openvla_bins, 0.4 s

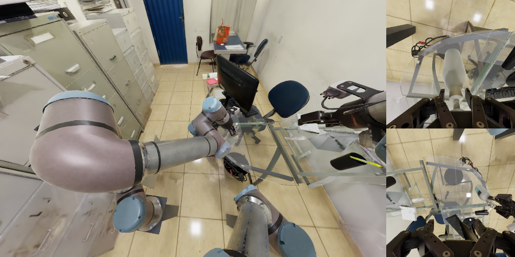R 449 -20 408, 13 14 98, -99 -9 14, 87. L 260 14 688, 60 39 69, -17 -79 59, 47. Camera 771, -5 -59 -80

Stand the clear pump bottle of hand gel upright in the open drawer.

128 128 128 128 128 128 255 128 128 128 129 128 128 0
